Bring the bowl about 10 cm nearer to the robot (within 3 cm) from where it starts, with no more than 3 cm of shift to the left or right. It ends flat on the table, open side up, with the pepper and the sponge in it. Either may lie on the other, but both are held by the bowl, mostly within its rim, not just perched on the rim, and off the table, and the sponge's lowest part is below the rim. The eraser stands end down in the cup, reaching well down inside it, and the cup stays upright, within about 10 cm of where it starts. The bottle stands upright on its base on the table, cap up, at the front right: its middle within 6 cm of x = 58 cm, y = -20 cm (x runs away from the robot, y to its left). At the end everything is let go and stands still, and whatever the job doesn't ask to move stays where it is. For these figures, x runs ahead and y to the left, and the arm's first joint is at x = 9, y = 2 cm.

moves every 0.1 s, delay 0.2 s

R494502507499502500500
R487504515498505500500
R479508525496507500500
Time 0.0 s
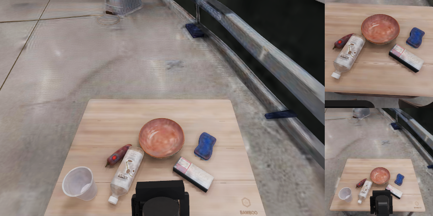C549 R494634275498570572600500502074

R474516532494509500500
R475522534493512499500
R477523533494513499500
R477521533495512499500
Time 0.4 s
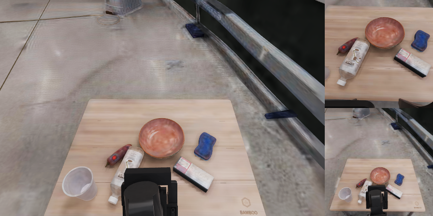C549 R485635284500571570600501499074

R476520533495511499500
R483518525496510498500
R482521523495509498500
R481524523494508497500
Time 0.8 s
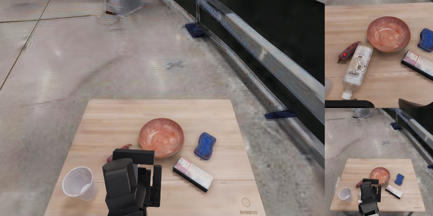C549 R476638295505573568600501492074

R476527527493508497500
R481528518492507497500
R483532514491508497500
R484534514490509496500
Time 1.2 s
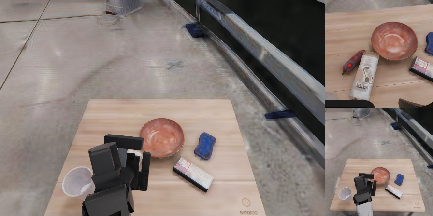C549 R467640305507572569599503487074

R481534519491510496500
R481542516491512497500
R486546510490513497500
R493544505491513497500
